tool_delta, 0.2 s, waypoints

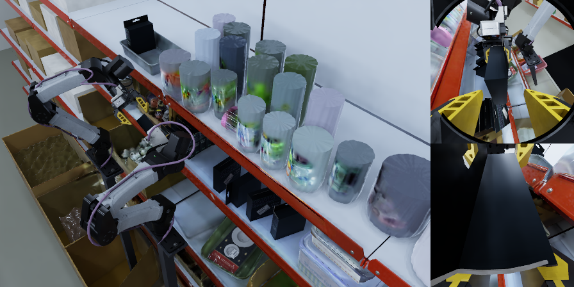R -193 884 1000, -35 27 90, 76 -47 44, 30. L -287 819 1071, 61 54 -58, -79 46 -41, 67. Camera 1118, 0 67 75, 100 0 0

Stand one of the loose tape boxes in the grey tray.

R500500500500500500470 L501500521500499494501
